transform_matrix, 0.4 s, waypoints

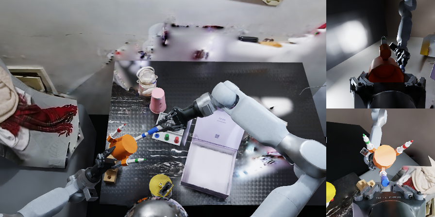R 437 21 345, -27 85 -45, 69 50 53, 20. L 359 147 321, 39 -69 61, 17 -60 -78, 84. Camera -31 -5 1344, 49 0 -87, 3 -100 1
right matrix: -0.674 0.689 -0.265 0.437 0.172 0.495 0.852 0.021 0.718 0.529 -0.452 0.345; gripper: 0.020
left matrix: -0.903 0.174 0.393 0.359 -0.414 -0.597 -0.687 0.147 0.115 -0.783 0.611 0.321; gripper: 0.084

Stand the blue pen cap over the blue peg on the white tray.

right matrix: -0.676 0.689 -0.262 0.448 0.174 0.494 0.852 -0.009 0.716 0.530 -0.454 0.360; gripper: 0.000
left matrix: -0.875 0.226 0.428 0.335 -0.477 -0.552 -0.684 0.131 0.082 -0.803 0.590 0.320; gripper: 0.043
